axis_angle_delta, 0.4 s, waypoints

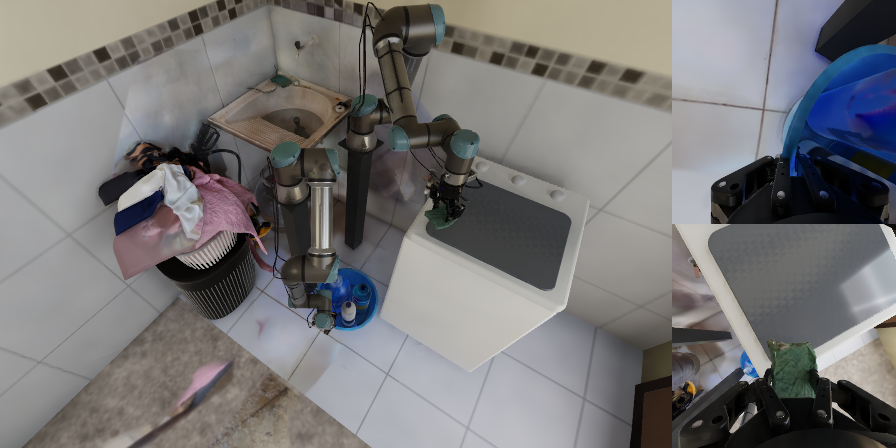R -572 11 143, -6 1 -100, -95 31 6, 63. L -323 319 -803, 9 -33 -94, 29 -90 34, 8. Camera -784 774 1001, 42 -44 -79, -72 -69 0

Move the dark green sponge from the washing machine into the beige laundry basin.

right position: 14.7 13.1 7.5; rotation: 0.07 0.27 -0.96 22.3; gripper: 2.3
left position: 0.0 0.0 0.0; rotation: 0.60 0.69 0.40 0.1; gripper: 0.0
